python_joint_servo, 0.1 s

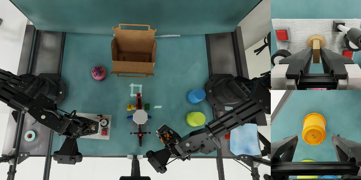R joints 37 13 15 0 62 -4, -230 -155 84, 1 -1 -100, 76 65 0, 65. L joints -32 -7 28 -4 66 63, -174 208 144, -7 0 -100, 6 100 0, 12. Camera -152 -1 784, 21 0 -98, 0 -100 0
right.servo_j([0.643, 0.233, 0.267, -0.001, 1.083, -0.076])
right.gripper.move(0.065)
left.servo_j([-0.551, -0.118, 0.496, -0.064, 1.156, 1.100])
left.gripper.move(0.012)

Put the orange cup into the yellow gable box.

right.gripper.move(0.066)
left.servo_j([-0.463, -0.119, 0.422, -0.049, 1.251, 1.186])
left.gripper.move(0.000)
